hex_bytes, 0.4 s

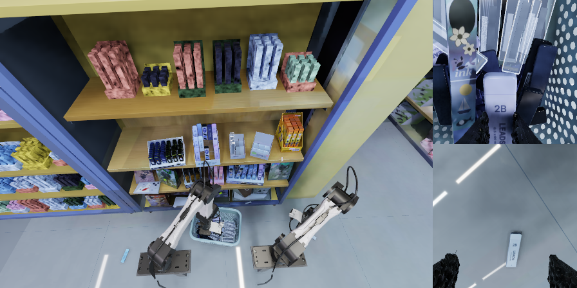R 485 1186 316, 3 99 12, 60 -11 79, 67. L -94 1223 303, -1 100 -2, -16 -2 -99, 19. Camera 1325, -2 78 63, 100 3 0

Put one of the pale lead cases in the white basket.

4B19ECAF98457A891433A7F27EE9637F07EC80EFFF
